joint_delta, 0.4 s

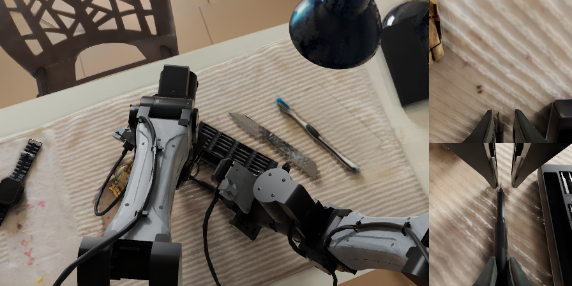R joints 33 103 29 35 -6 -5, 322 -4 17, 60 50 -62, 65 -76 1, 11. L joints -25 129 99 -59 -1 -65, 393 51 21, 2 0 -100, 65 -76 1, 17. Camera 159 71 824, 30 -11 -95, -35 -94 0

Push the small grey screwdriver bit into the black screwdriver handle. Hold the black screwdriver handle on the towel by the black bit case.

R500500500500500500489 L500500496500499500501
